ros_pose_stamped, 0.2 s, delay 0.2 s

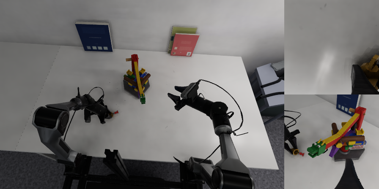R 296 -162 277, 60 71 -37, 77 -63 4, 46. L 270 178 19, 9 -39 -92, 97 25 -1, 23. Camera -125 -22 948, 51 1 -86, 5 -100 2
right_pose: {position: {x: 0.2958, y: -0.1624, z: 0.2766}, orientation: {x: -0.744, y: -0.364, z: -0.514, w: 0.224}}
right_gripper: {position: 0.0462}
left_pose: {position: {x: 0.2700, y: 0.1777, z: 0.0191}, orientation: {x: 0.600, y: 0.773, z: -0.129, w: 0.160}}
left_gripper: {position: 0.0230}

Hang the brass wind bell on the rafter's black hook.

right_pose: {position: {x: 0.2958, y: -0.1625, z: 0.2764}, orientation: {x: -0.744, y: -0.365, z: -0.514, w: 0.224}}
left_pose: {position: {x: 0.2710, y: 0.1758, z: 0.0671}, orientation: {x: 0.602, y: 0.770, z: -0.130, w: 0.166}}
left_gripper: {position: 0.0000}
